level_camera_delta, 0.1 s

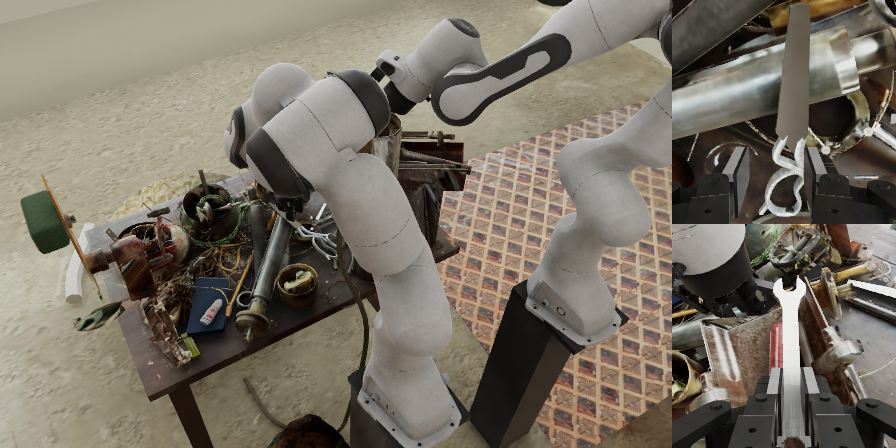R 57 840 1070, -57 82 4, 35 20 92, 10. L -110 1031 1016, 5 99 -14, 46 10 88, 31. Camera 1150, -1 73 68, 100 1 0

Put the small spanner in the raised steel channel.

R501500498499499500490 L500500500
